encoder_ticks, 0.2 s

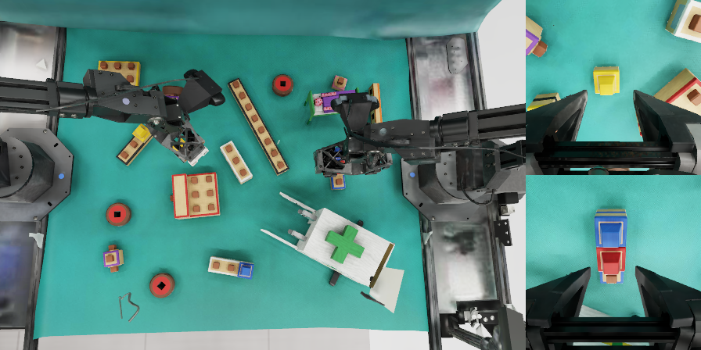R joints -4 -7 50 2 48 80, 14 -229 55, -2 -2 -100, 8 -100 2, 47. L joints 11 8 29 0 51 -34, 69 132 61, 1 -3 -100, -70 -72 1, 48. Camera -145 -12 826, 18 -5 -98, 0 -100 5
1997,1971,2612,2066,2596,2963,47,2179,2136,2378,2046,2632,1659,48

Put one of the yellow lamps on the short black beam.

1997,1971,2612,2066,2596,2963,48,2184,2150,2382,2043,2631,1660,47
